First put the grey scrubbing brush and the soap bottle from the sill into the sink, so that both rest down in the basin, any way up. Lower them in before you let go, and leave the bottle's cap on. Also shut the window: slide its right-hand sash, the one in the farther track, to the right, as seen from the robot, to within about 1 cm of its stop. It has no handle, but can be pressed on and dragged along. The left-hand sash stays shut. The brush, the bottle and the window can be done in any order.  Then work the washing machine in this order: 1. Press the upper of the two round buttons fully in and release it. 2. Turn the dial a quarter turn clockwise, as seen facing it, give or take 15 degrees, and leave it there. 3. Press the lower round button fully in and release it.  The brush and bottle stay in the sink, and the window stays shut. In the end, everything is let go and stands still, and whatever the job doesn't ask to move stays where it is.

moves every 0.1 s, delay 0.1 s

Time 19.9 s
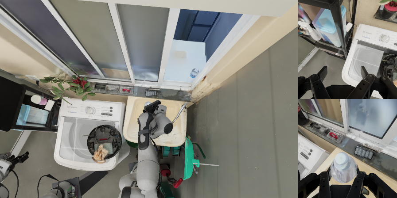C577 R494812308466576556590508543058e486703177 L282778223489589545598501521088e331730080

R520572512502517498490
R521574516501515497490
R521574519501512497490
R515576521500508497490
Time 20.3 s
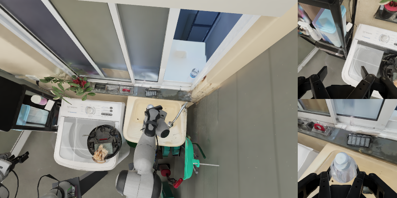C577 R498835308475574563596508528058e481705196 L282778223489589545598501521088e331730080

R511577521500505498490
R507572520
R506567517
R504552514
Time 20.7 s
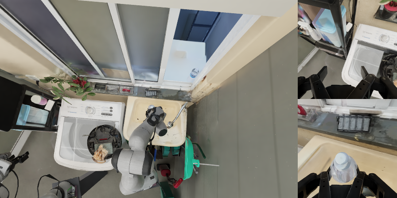C577 R501860312480575563597506524058e473716221 L282778223489589545598501521088e331730080

R502537511
R499524509
R498514508
R497504506
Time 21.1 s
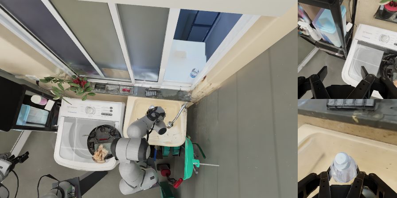C577 R502872313481576562597505524058e469724232 L282778223489589545598501521088e331730080

R497497505
R497495502
R496495500
R496495500
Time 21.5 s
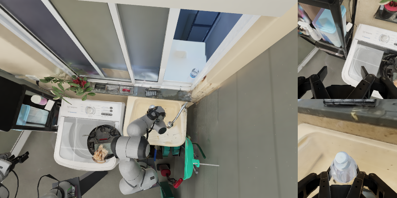C577 R503874314481575563597505523058e469726234 L282778223489589545598501521088e331730080

R495495500
R495495500
R495495499
R496494499
R497494498
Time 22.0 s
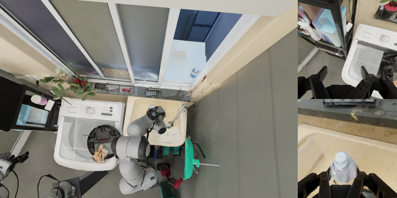C577 R502874315480575564597506523058e469726234 L282778223489589545598501521088e331730080

R499494498
R500495498
R501496497
R501497497
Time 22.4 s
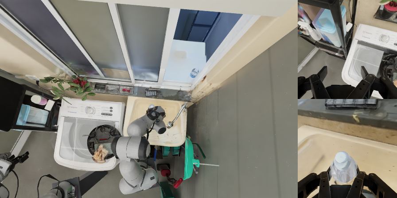C577 R501873315480574564597506523058e470726233 L282778223489589545598501521088e331730080

R501498497
R500499498
hold
hold
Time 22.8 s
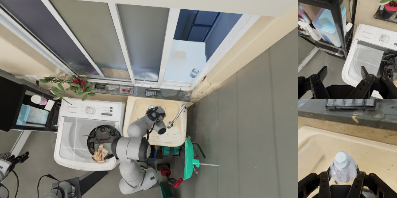C577 R502872314480574564597506522058e470725233 L282778223489589545598501521088e331730080

hold
hold
R500501500500499500530
R500501500500499500530
R500501500500499500530
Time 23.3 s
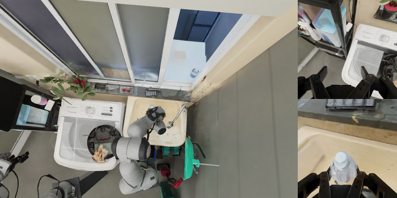C577 R502872314480574564597506522062e470725233 L282778223489589545598501521088e331730080

R500502500500499500523
R500503499500499500515
R501504498499499500506
R501505498
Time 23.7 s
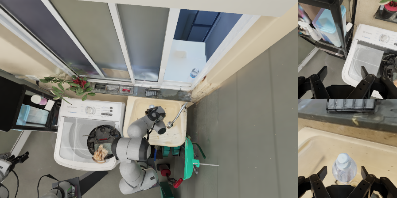C577 R501871315480574564597506523089e470724232 L282778223489589545598501521088e331730080

R501504498
R501504499
R501504499
R501504500
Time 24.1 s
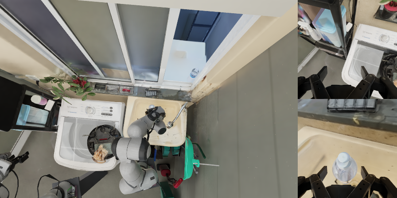C577 R501872314480574564597506523088e470725232 L282778223489589545598501521088e331730080

R501503500
R500502501
R502493496500498500500 L506504505
R503483490500496499500 L513507510500501500500
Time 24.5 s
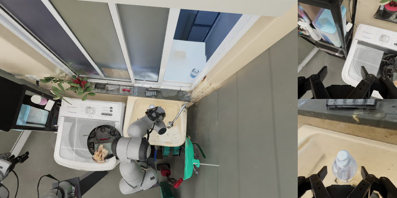C577 R502873314480575563597506524088e470724232 L282778223489589545598501521088e331730080

R507466479500491497500 L523513517500502500493
R507448470501488497500 L532518524500502499493
R505431469500489497500 L542524531500503499490
R501420471500491497500 L548529536500503499495
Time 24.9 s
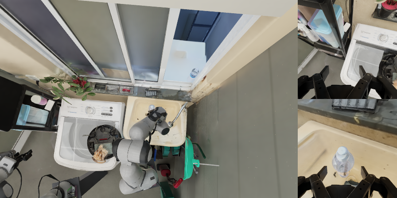C577 R506866308476577558593503536088e473719225 L289781228490589545598502518080e329727083

R493414483499495497490 L552531540500503498490
R486413493498499498490 L553533541500503498494
R479416506497503498483 L553533541499503498490
R476421515497506498492 L553533541499503498494
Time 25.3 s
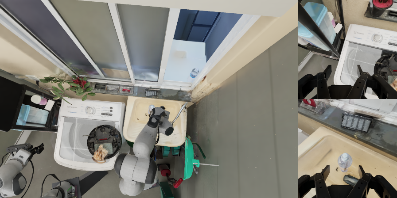C577 R506843306476581554592501540077e479708206 L304790239492588546599502514068e325720091

R476427521496509498485 L554533542499503498490
R481448516498508499492 L539522532499502498494
R483451517498509499492 L539521533
R489466510499507499500 L527512524
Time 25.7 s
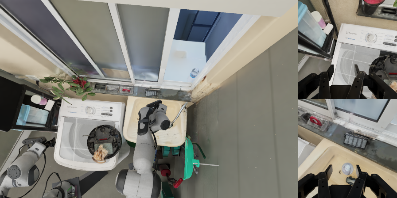C577 R501827312479584551593501536063e482704193 L316798247493589546599503510058e323712101

R489457515498508498492 L534515529500501498494
R488447521498509498492 L542520533500502498494
R487434528499511498486 L550525539500503498490
R485424533500512500493 L555530543499503497494
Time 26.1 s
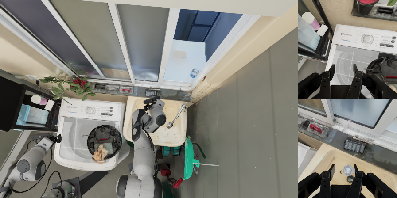C577 R498817316485587548595500530052e483703188 L325802253494588546600503508051e324708112

R487420534502513501486 L554532545499503498490
R490419534503513501492 L552532547499503498494
R493418533505513500486 L551532549499503499490
R493417533507513500493 L551531549499503499494
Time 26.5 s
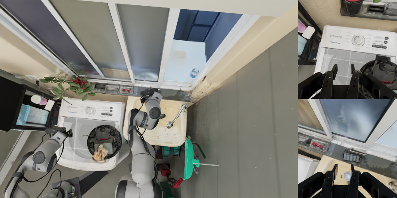C577 R495793327493586551599498517036e482703183 L343812265497589546600502503038e325704132

R496414533510514500488 L552531550499503498490
R497412532513514500494 L554530550499503497494
R500410532516515500489 L555530550499503496490
R502408531518515501494 L556530550500503496494
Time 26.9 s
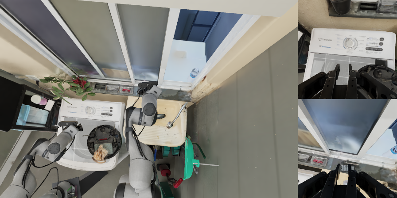C577 R496772335501580560600495505024e481702180 L355820274497589546600504499027e324704151

R504406531521515501489 L555531550499503496490
R505405533523515500495 L554532550498502497494
R504405533523515500490 L555533550498502498490
R503405534524515500494 L554534550499502498494
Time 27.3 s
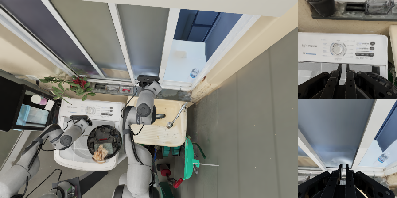C577 R499745343513567573599494488012e479702179 L371828286502589545600501494015e317710173

R502408534523514500489 L553534549500503499490
R502411536523513500493 L551533548500503500495
R500429536518510501493 L543528543500502500494
R499444537514506502500 L536523538
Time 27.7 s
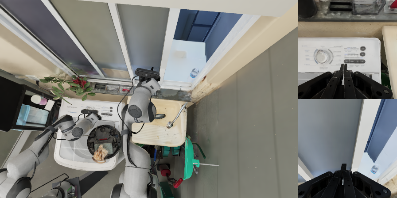C577 R502720349527551582596495472001e477702180 L386837296505590544599499490004e318720190

R497462536509503502500 L527518533501500501495
R496473535506501502500 L521514529502500501500
R494482528504500502500 L513508522
R492487520503499501500 L507504516
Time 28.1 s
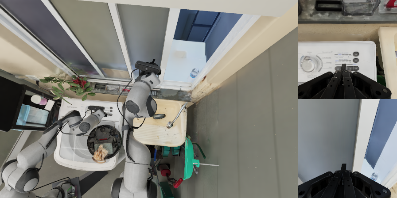C577 R504710356530544585594498467000e478703186 L395843303507590543599498488000e322729199

R491490514 L502501511
R491491509 L499499508
R491491507 L499498505
R491491506 L500499502
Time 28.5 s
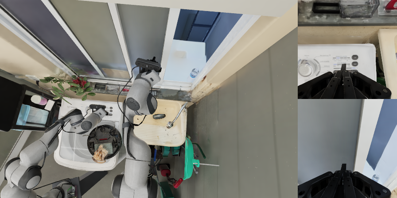C577 R504709359530543585595498467000e478703189 L396844306506590544599499488000e323731201

R492493506
R495496504
R498499503
hold
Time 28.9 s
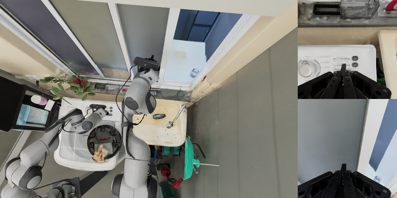C577 R502707360529542586595499468000e478703190 L397844307505589545599500489000e323731201

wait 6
R499499501
R500499503
R500499505
R501500507
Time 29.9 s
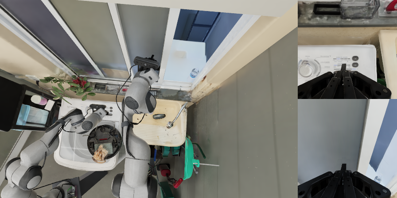C577 R502707361529542586595500468000e478704191 L396844307505589545599500489000e323731201

R501501508
R501501509
R501500509
R501500509
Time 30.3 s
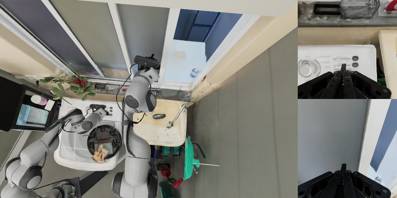C577 R502707362529542586595500468000e478704192 L396844307505589545599500489000e323731201

R500500509
R500500509
R500500509
R501500509
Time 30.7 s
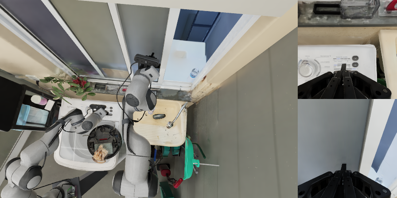C577 R503707364529542586595500468000e479704194 L396844307505589545599500489000e323731201

R501500509
R500500500
hold
hold
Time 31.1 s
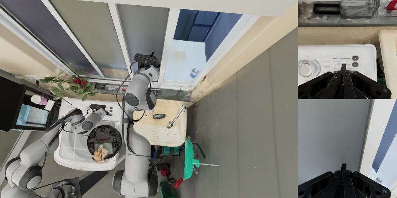C577 R503707365529542586595500468000e479704195 L396844306505589545599500489000e323731201

hold
R501500504
R500500510
R502500521
R504500533
R506500544
R508500555
R511500557503498500500
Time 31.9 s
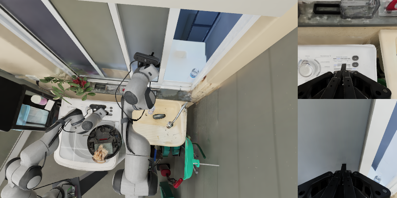C577 R502707364531545584594499466000e479704196 L396844306505589545599500489000e323731201

R515500557505497500500
R520500556506496500500
R524500555507496499500
R529500554507496498500
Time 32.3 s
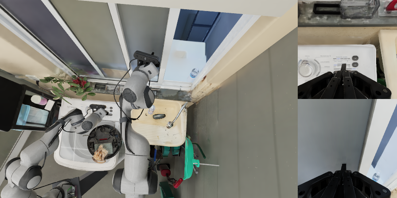C577 R502707364531548582594499465000e479705197 L397844306505589545599500489000e323731201

R534500553508496498500
R538500552508497498500
R541500551508497498500
R543500551509497498500
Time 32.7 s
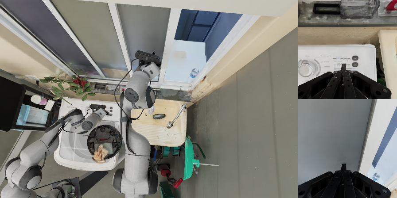C577 R504707364530549582594499466000e479705197 L397844306505589544599500489000e323731201

R543500551509497498500
R545500551509497497500
R546500551509497497500
R547500550509497497500
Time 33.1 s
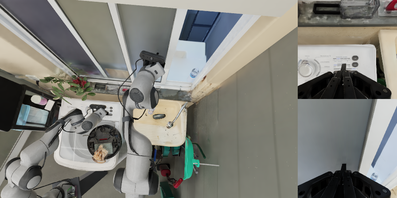C577 R510707364530549581594499466000e480705197 L397844306505589544599500489000e323731201

R548500550509497497500
R551500550510497497500
R553500549510497497500
R555500549510497497500
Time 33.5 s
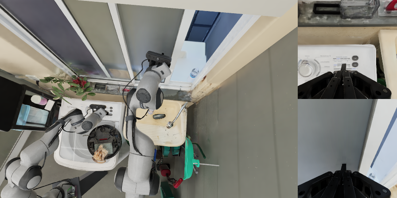C577 R517707363530550581594499466000e481705197 L397844306505589544599500489000e323731201

R556500549510497497500
R556500549510497497500
R555500549510497497500
R554500550510498497500
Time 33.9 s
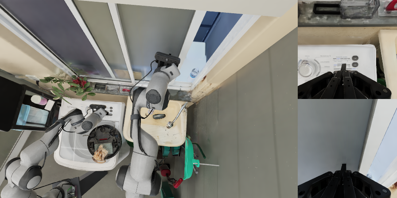C577 R528707361530550581594499466000e482705198 L397844306505589545599500489000e323731201

R553500550510498497500
R552500550510498497500
R550500550510497497500
R549500550510497497500
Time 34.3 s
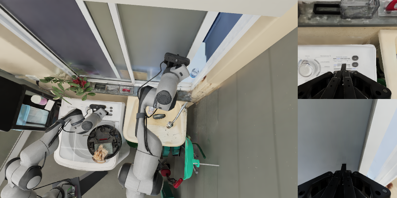C577 R541707360530550581594499466000e485706199 L397844306505589545599500489000e323731201

R548500550510497497500
R547500550510497497500
R546500549510497497500
R543500549510497498500
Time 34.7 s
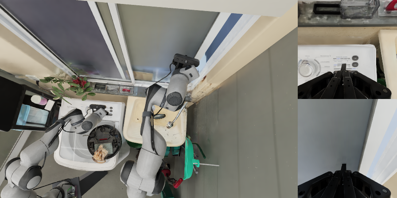C577 R551707359530550581594499466000e487707201 L396844306505589545599500489000e323731201

R538500550510497498500
R531500550509497498500
R521500552509497498500
R515500552509497498500
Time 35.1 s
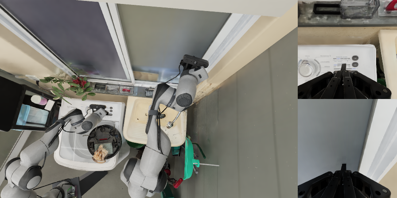C577 R561707358531549581594499465000e490708203 L396844306505589545599500489000e323731201

R511500553510496498500
R509500553510496498500
R509500552510495498500
R510500552510496498500
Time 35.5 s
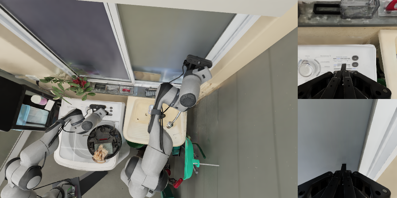C577 R565707357531550581594498465000e491708204 L396844306505589545599500489000e323731201

R513500551510496498500
R514500551510497498500
R514501551510497498500
R513501550510498498500
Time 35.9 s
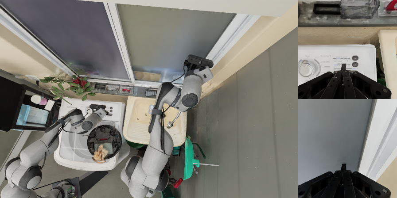C577 R565707357530550581594499466000e492709205 L396844306505589545599500489000e323731201

R512502549511498498500
R510502550511498498500
R500500500500500500500
hold
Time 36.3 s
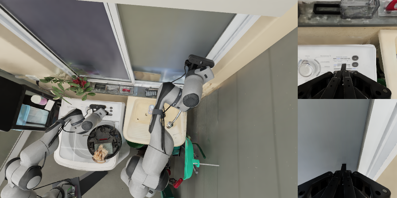C577 R566706357530550581594499466000e492709205 L396844306505589545599500489000e323731201

R500500499
R499500500
R499501500
hold
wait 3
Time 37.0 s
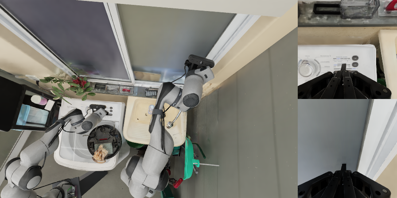C577 R566706357530550581594499466000e492709205 L396844306505589545599500489000e323731201

hold
hold
R496499492 L502501501
R493499484 L504503502
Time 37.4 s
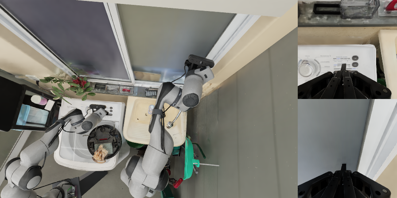C577 R566706357530550581594499466000e492709205 L396844306505589545599500489000e323731201

R487497471500500501514 L510507504
R482497459500500501514 L515511507
R478497454500499500533 L524517511
R476498453500499500524 L530523516
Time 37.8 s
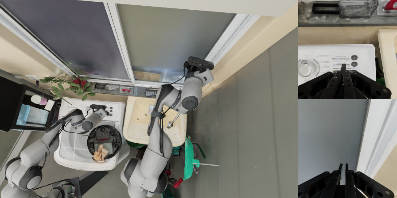C577 R564705352530550581594499465013e490707201 L398844306505589544599500488000e324732202

R476500455500499499540 L530527520
R477502458500499499535 L527530522
R478503460500499499540 L519530522
R478503461500499499539 L513528522
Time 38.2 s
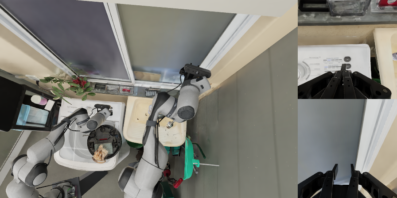C577 R558703342530551581594500465041e484704190 L405849308506590544599499487000e328737205

R480503464500499499540 L508523520
R482503468501499499534 L506518518
R487504477501499499525 L505513515
R491505484501499499517 L504510513
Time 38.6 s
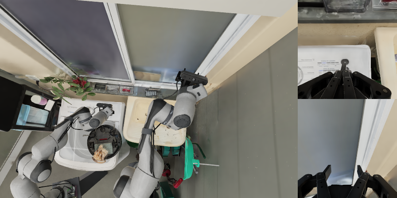C577 R554702334530551581594500465076e479703183 L407854310507590543599498488000e330742208

R495505491500499499508 L503508511
R496504494 L503507510
R497503496 L503507508
R497502496 L503505506
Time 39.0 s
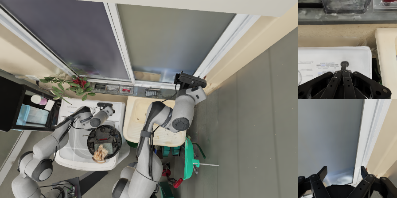C577 R553703332530551581594500465088e478702180 L407855312506590544599500488000e331744209

R497501497 L501503504
R497500497
R498500498
L498498499
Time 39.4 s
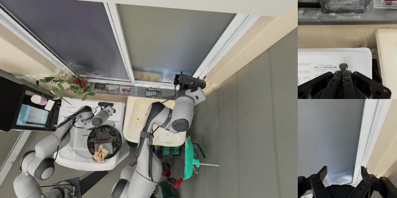C577 R552703331530551581594499466088e477702179 L408857314505589545599500489000e332746210

L499498498
L499499497
L499499497
L499499497
L499499497
L499499497
L499499497
L499499497
L499499497
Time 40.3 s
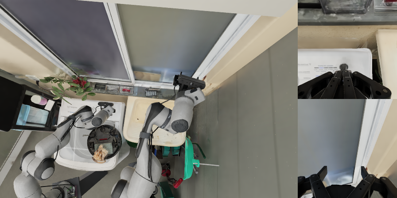C577 R552703330529551581594499466088e477702178 L408857314505589545599500489000e332746210

L499499498
L499498498
L499498499
L499498499
hold
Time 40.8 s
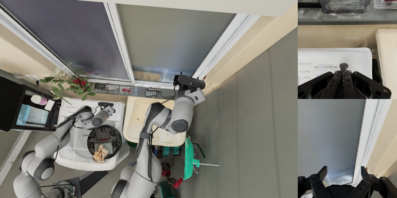C577 R552703330529551581594499466088e477702178 L408856313505589545599500489000e332745209

hold
hold
hold
L500502501
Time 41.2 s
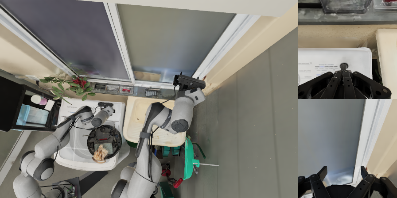C577 R552703330529551581594499466088e477702178 L408856313505589545599500489000e332745209

L501504502
L502506503
L502507504
L502509505
L502511506
L503512506
